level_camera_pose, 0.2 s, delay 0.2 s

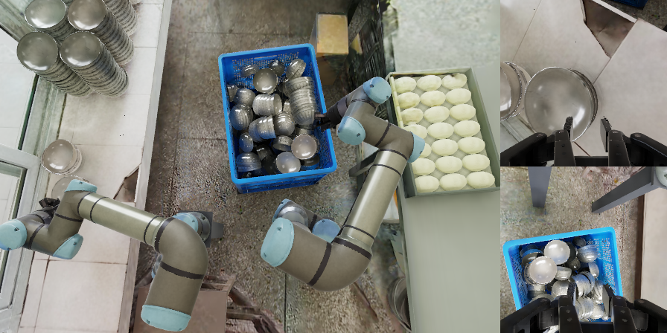R 237 1026 395, -34 94 2, -94 -34 5, 36. L -710 1053 83, -18 94 29, 50 34 -80, 37. Camera 1343, -2 97 23, 100 2 0
R559756349466594502406466505036 L322763271482594529550534420037

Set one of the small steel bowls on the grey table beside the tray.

L324769272482594529550534420036
